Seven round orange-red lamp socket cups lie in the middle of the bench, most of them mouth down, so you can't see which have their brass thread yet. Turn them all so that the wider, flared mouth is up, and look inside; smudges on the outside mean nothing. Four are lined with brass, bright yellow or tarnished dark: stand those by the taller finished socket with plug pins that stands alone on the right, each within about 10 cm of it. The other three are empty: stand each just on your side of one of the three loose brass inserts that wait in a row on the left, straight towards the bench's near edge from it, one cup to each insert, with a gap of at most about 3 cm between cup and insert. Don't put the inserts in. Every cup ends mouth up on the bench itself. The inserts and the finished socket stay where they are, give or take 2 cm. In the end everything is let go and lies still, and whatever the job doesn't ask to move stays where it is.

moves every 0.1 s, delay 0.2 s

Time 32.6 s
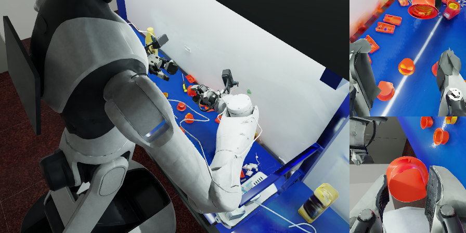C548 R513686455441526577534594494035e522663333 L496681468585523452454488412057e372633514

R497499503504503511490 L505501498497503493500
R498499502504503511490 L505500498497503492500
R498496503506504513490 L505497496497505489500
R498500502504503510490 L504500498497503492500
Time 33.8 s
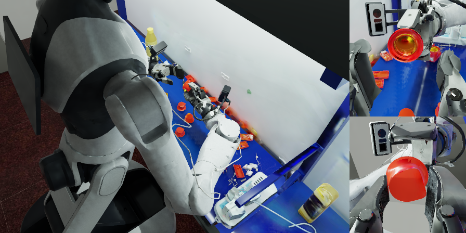C548 R510684459449483585486598511035e509674336 L501681464576484437436499423057e384654507

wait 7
L509501493
L518501486
L521501484
L519501486
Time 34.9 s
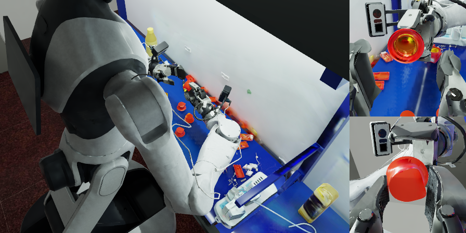C548 R510684459450483585486598512035e508674336 L504681461576483437436499423057e386655506

L514502490
L510502492
L505502497501499500465
L502501499501499500465
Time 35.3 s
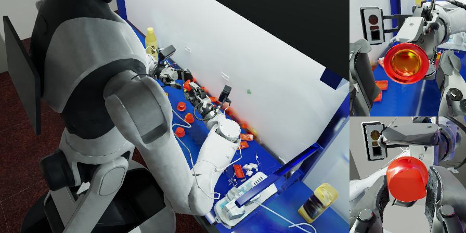C548 R510684459450483585486598512035e508674336 L510681457576483437436499423057e390659504

L500500500501500500476
L500501500500500500480
L500501500500500500480
L500501500501500500480
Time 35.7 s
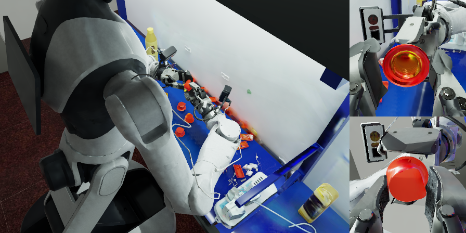C548 R510684459450483585486598512035e508674336 L510682456576483437436500423043e391660503

R500501499499500500514
R500501499499500500510
R505502495500500499514 L497499503
R511503492500501499507 L494498506
R513507482498499494500 L496499505
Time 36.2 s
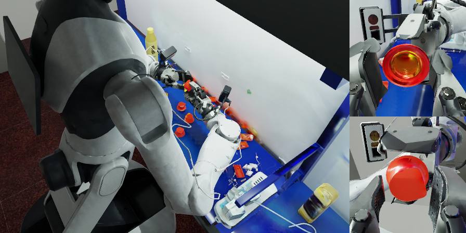C548 R510684458449483585486598512046e509673335 L510682456576484437436500423043e391659504

R511509474496497489500 L498500501
R499512472495496486500
R487513473496496486500
R483513477496496489500
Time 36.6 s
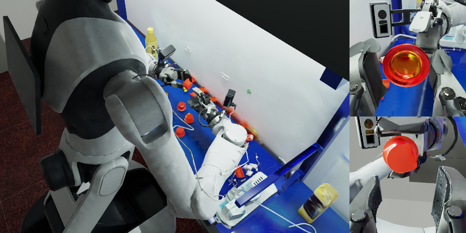C548 R513687451446491584495600508050e511671331 L509681458576484437436501423043e390658504

R480513479495496488500
R476514480495496485500
R481509485497496489500e495493485
R481509487496496489506e495493487
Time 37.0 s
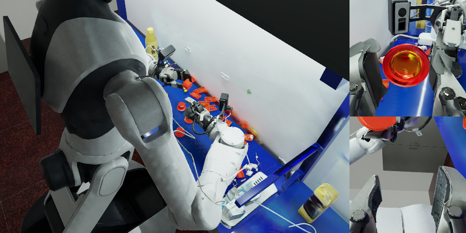C548 R506692442441506580514599503050e511666323 L509681457576484437436500423043e390658504

R478512487495496485506
R475513487495494483506 L513503506503500503490
R477513488494494483500 L525507512506501506490
R482511491495495486500 L534507507508501506490
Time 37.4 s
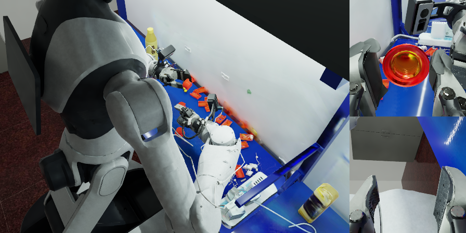C548 R498697436439523576533594499055e510662316 L509682458576485437436500423043e391659504

R486508494496496489500 L536508499507501506490
R488508495496496489500 L536509493506502505490
R492505497498497492500 L525506496505502503490
R493504497498497493505 L524507491505501504490
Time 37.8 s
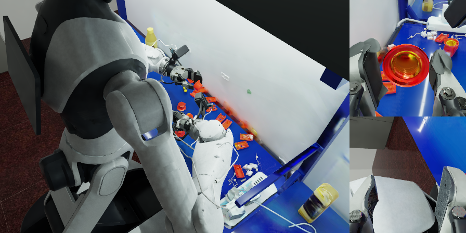C548 R491702432440540569551586495057e511659314 L522686460576498435435501424043e399660505

R493507497497497491505 L527512486506501506490
R491507497497496489500 L531512480506502505490
R495504499498498492500 L522508488504501503490
R496504499498498492500 L518509484505501504490
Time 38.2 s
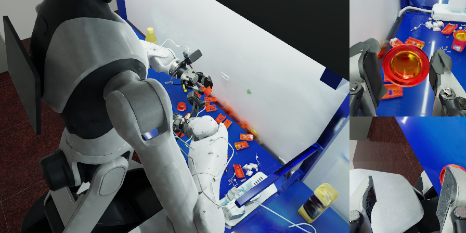C548 R488705431442549565561579495061e511658313 L532690456574509434433502425043e409662504

R496506499497497489500 L519514478507501506490
R493506498497496488500 L521513471507502506490
R493506499496495487505 L517514470508502506490
R493507499495494486505 L513515469509502507490
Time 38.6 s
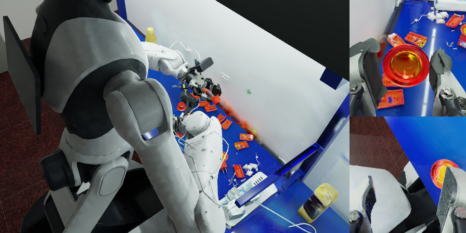C548 R486708430448560561572569494061e512658314 L540695449572520434432503427042e418663501

R495503501498496490500 L508510475506502506490e515505487
R496504502498496489500 L505509475507502506490e513505487
R497508500495495485500 L504513473509502508490
R495506501495493483500 L501512468510503509490
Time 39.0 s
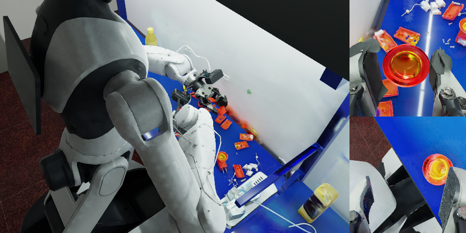C548 R484712429457573553585553495065e513660317 L545702438568536436430504429042e426665495

R496505502496493483500 L500509471510503509490
R497505502496494483500 L499508475511503509490
R497505502495494483500 L498507478511503509490
R497504502495493483500 L498506480510503508490
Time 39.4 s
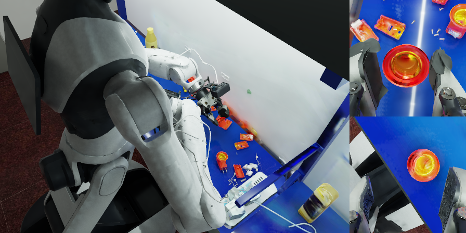C548 R483716428473586544595530500066e514664323 L545707427559554440427504432042e433665491

R498503503495493483500 L498506482510503508490
R498503503496494485500 L498507485511503509490
R498502503497495487500 L498506487511503509490
R499502501498497493500e513498515 L498506489511503509490
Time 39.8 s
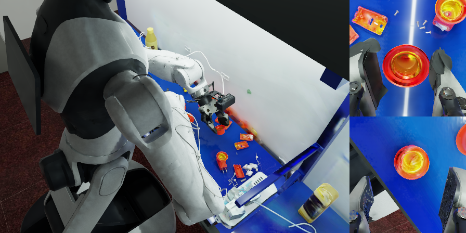C548 R483718428491593535600506507066e515668332 L543711420548570447424503435042e441664487

Re516493509 L498505491511502509490
R504500501 L500502495506501505490
R503500501 L500502495506502505490
L499506497508502507490
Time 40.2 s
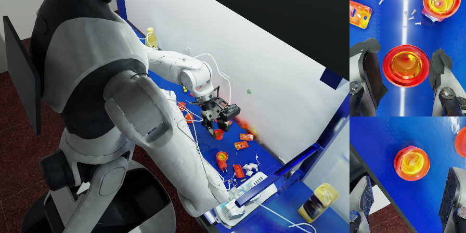C548 R482719429496594534600501510066e518668337 L542713416538581455422502438042e448661482

Re512493504 L500502494507502505490
Re514491505 L500503497508502506490
R503500500 L499505498510502509490
R502500500 L500504497510502508490
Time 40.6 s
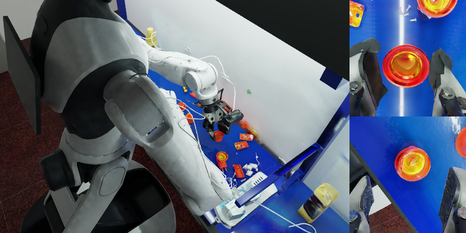C548 R482719429496594533600501510066e520667337 L541715416529588463420501439042e454658477

L501504498509502507490
R502500501e509494503 L500503499505501504490
R502500501e509494503
R503500500
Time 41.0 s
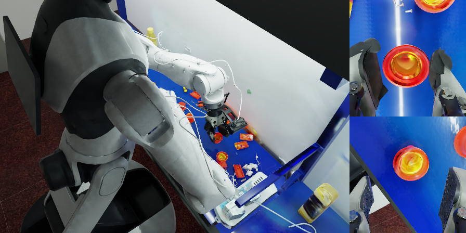C548 R482719428496594533600501510066e521666338 L541717415520594472419499441042e460654472

R501500500
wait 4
R501511502 L501511500
R500523503 L501523500
R499528501 L499527500
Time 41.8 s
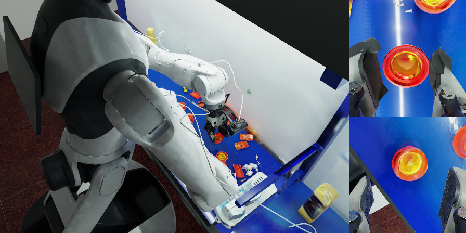C548 R483720429496594534600500510066e523665339 L542718415520594473419500441042e460654471

R498525499 L497525499
R499519499 L498518499
R499514499e503498501 L498514499
R499507499500500500460e505497503 L499508499500501500514
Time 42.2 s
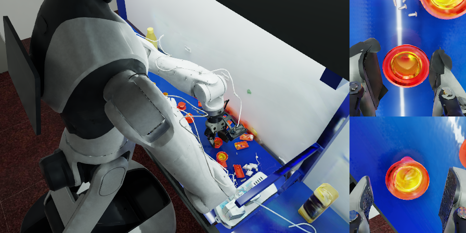C548 R483728430497594534600500509066e522666338 L542726415520594473419500441042e460655469

R500503500500500500460 L498504498500501500509
R500494500500500500468 L499494498499501500509e503496505
R501487500500500500487 L499486498e503494508
R501489500500500500487 L501474504500499499500
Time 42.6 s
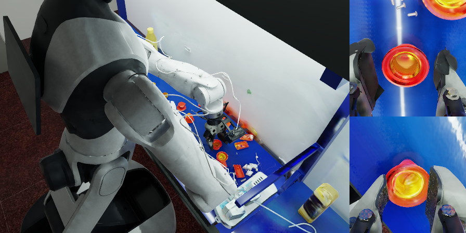C548 R483730429496594534600500509036e523666339 L541728414519594472419499442051e460655469

R502495500500500500487 L500467504499498499500
L501475502
Re507495503 L498478510499499498500
Re508494504 L494476519499498498500
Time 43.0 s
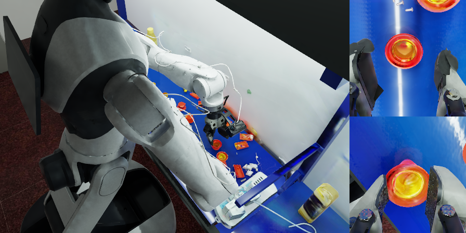C548 R482728429496594534600501510036e524665339 L541718415520594472419500441052e460653474

L494470523498498498500
L496480514e497492523
L494486518499498498500e494491527
L489487527500498498500
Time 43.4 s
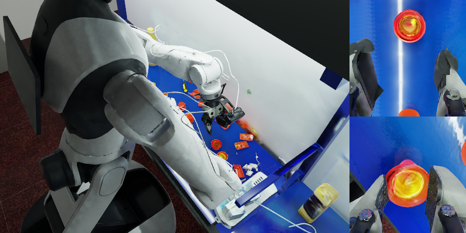C548 R483728429496594534600500510036e525664340 L538709422522593470421499439052e456653483

L487484533499498498500
Re506496504 L492488520
Re507495504 L490492520499499499500
L485492525498499499500e483490530
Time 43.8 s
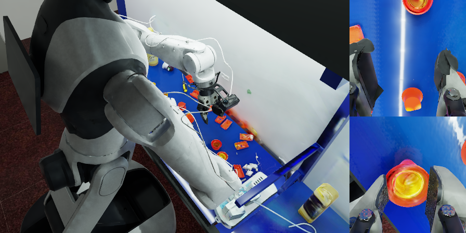C548 R482728429496594534600501509036e526663340 L534704432525592471423501437052e451651494

L483491534498498499500e478487535
L490493524
L488493520499498499500
L483492524498498498500
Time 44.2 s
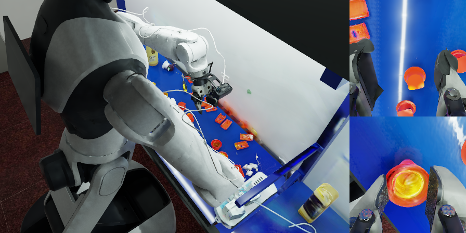C548 R483728429496594534600501510036e527662341 L529701441526592469424500435052e445648502

Re505496504 L480493532499498498500
Re506495504 L487496519e483489519
R501493501 L486496518498499499500e481488518
R500486501 L482494525498498498500
